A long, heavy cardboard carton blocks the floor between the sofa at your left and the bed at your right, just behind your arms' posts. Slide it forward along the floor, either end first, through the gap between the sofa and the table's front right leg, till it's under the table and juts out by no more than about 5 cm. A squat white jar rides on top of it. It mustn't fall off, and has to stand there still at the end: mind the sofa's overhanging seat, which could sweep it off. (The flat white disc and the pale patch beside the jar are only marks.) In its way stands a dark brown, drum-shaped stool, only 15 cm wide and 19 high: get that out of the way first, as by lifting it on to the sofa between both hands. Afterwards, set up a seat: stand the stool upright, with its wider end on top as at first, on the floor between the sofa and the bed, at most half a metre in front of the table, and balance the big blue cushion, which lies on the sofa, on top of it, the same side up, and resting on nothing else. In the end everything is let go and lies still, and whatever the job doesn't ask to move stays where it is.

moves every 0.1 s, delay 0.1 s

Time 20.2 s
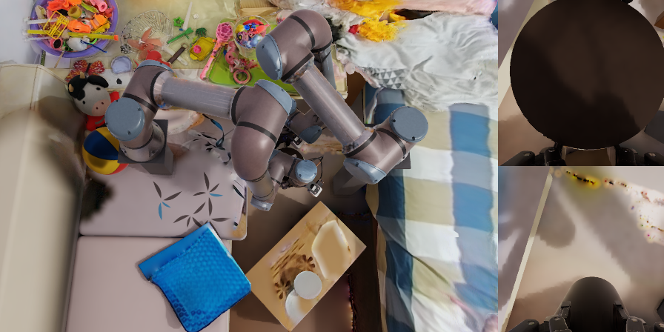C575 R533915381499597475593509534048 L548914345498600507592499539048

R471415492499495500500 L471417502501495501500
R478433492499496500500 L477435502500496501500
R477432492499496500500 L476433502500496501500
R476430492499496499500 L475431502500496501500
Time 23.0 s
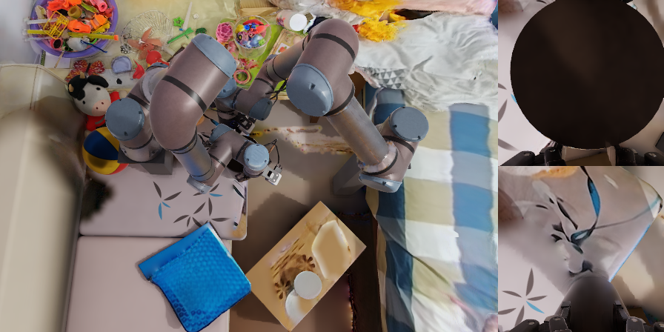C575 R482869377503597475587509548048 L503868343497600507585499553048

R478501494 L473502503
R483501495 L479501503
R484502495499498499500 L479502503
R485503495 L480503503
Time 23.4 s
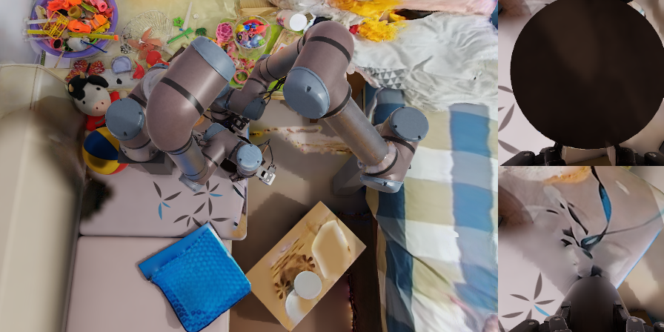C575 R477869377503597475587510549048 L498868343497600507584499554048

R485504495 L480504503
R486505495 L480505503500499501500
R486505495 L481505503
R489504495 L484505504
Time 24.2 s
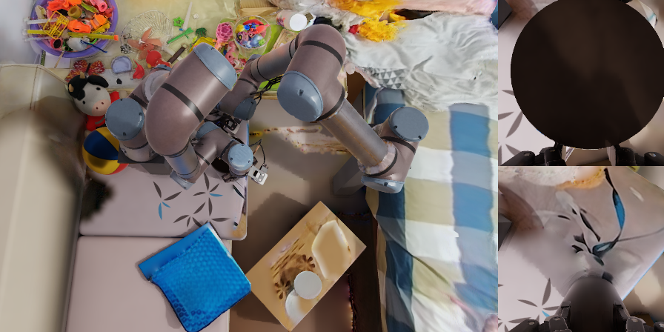C575 R470870377504597475586510550048 L491869343496600506584500555048

R493505496 L488506504
R494504496499498499500 L489505504501499501500
R496504496 L490504504
R497504496 L491505504
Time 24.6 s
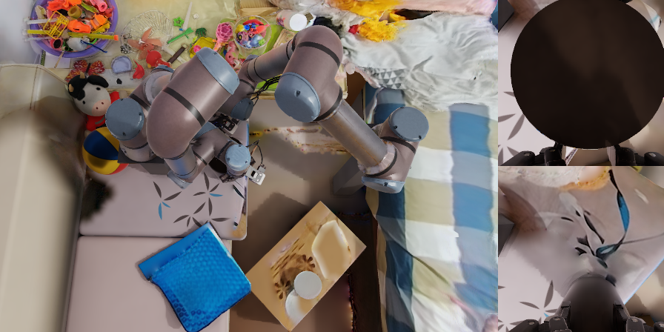C575 R468871376504597475586509550048 L489870343497600506584499555048

R498504496 L492505504
R498505496 L493505504501499501500
R499505496 L493506504
R499505496 L494505504
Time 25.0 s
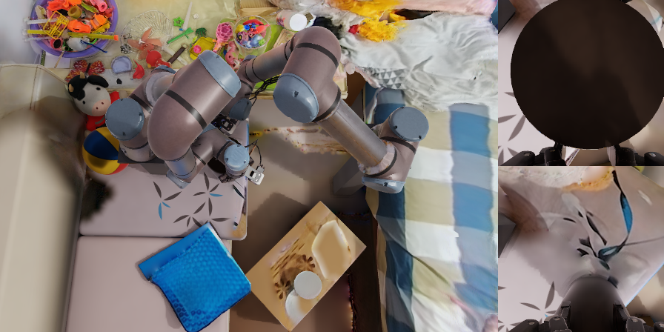C575 R467872376504597475585509551048 L489871343497600506583499556048

R499505496 L494505504
R499504496 L494505504
R499504496499499500500 L494505505501499501500
R500504496 L495505505
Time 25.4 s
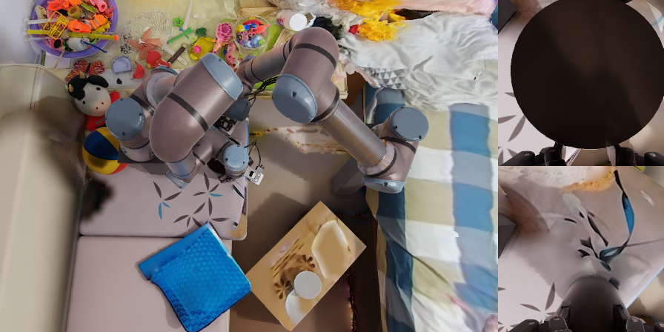C575 R466873376505597475585509551048 L488872343496600506583499556048

R500504496 L495505505
R501505496499498500500 L495505505501498501500
R501505495 L496506505
R501505495 L496506505
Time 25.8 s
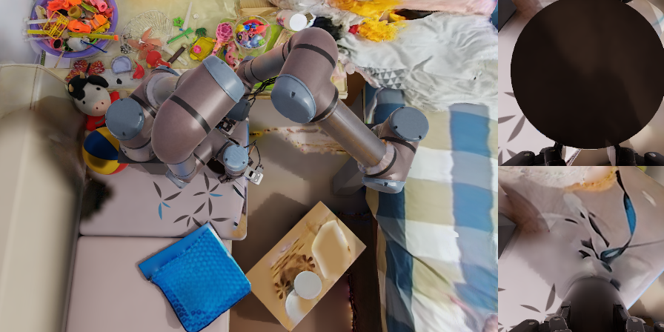C575 R466874376504597475585510552048 L488873343497600506583499556048

R501505496 L496506505
R502504496 L496505505
R502504496 L496504505
R502503496 L496503504
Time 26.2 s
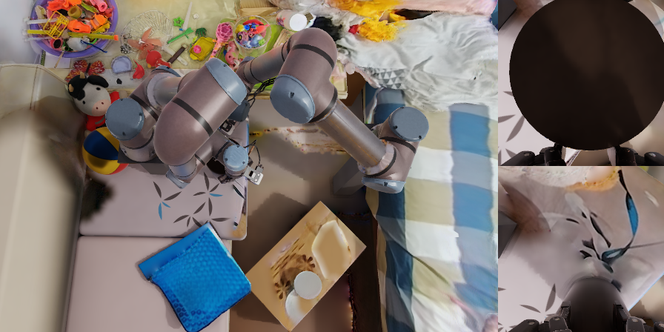C575 R465875376504597475585510553048 L488874343497600506582499557048

R502502496 L496502504
R502502496 L496502504
R502502496 L496502504
R502502497 L496502504
R502502497 L496502504
R500502500 L498502501
L499502501
L499502501
L499501501
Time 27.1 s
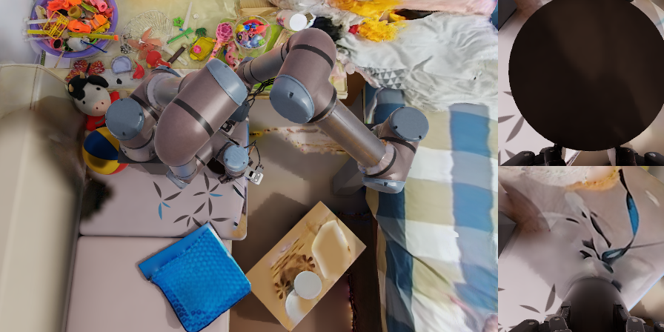C575 R465875376505597475584510553048 L488874343496600506582500557048

L498501501
L498501501
L498501501
L498501501
L498501501
R499499503502499502500 L500501500
R497499505504500504500 L501500498
R495499508505500506500 L502500496
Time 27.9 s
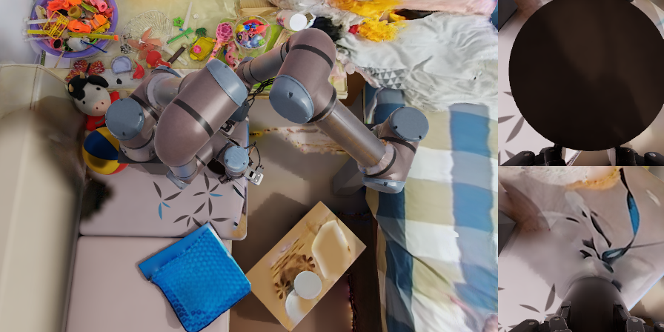C575 R465875376505597474584510553048 L488874343496600507582500558048

R494498510507500508500 L504500494501499500500
R496474507505500508500 L503479494
R498451504504500508500 L502458495
R513438491502500505540 L493442489
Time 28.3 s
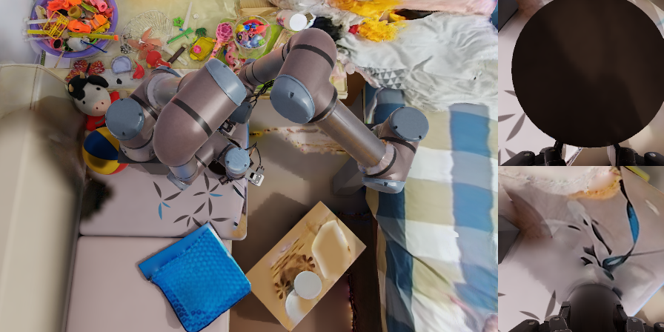C575 R464874378500598479584512554048 L488873342495600507582499558048

R527432479502500502540 L484432484
R542434467501500499540 L475430477
R551438458501500496540 L468431472
R542454466501500496527 L473448478
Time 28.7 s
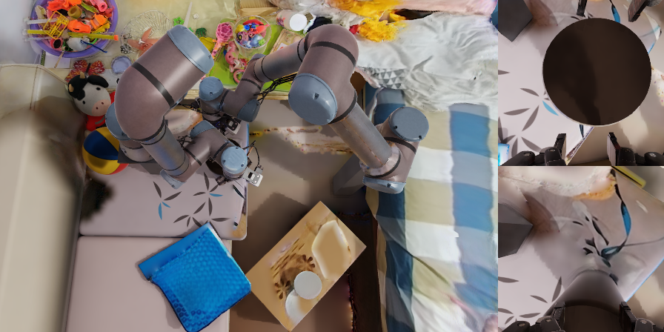C575 R469859374497598480583513554068 L486858338496600508581499558048

R545456464500500496512 L470449476
R548456462500500496500 L469449475
R553453458 L465444471
R557449454 L463439469
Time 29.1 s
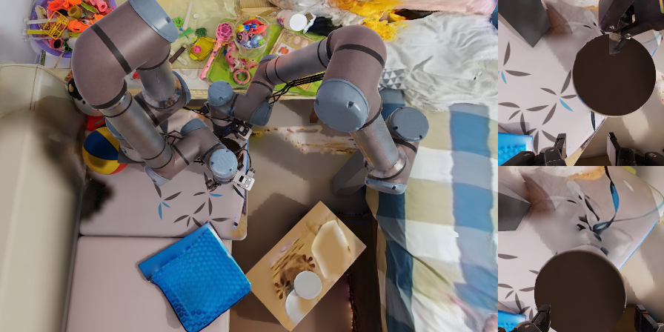C575 R481848365501598480584510554087 L479845332496600508581499558048

R545460464 L470452476
R546459463 L470451475
R548458461 L469449474
R553454457 L466444470
